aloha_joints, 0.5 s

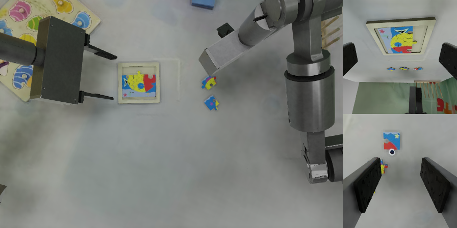R joints 158 -94 -106 -56 17 119 -13, 577 -190 84, 5 3 -100, 53 -85 0, 44. L joints -125 -94 119 -85 -50 96 -129, 536 95 72, -8 -63 -77, 100 -9 -3, 94. Camera 380 -38 789, 9 -2 -100, -2 -100 2
[-2.189, -1.636, 2.069, -1.486, -0.879, 1.682, -2.250, 1.00, 2.757, -1.636, -1.845, -0.979, 0.292, 2.080, -0.232, 0.47]

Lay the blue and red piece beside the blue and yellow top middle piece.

[-2.193, -1.634, 2.067, -1.492, -0.882, 1.687, -2.253, 1.00, 2.759, -1.634, -1.844, -0.983, 0.292, 2.085, -0.232, 0.46]
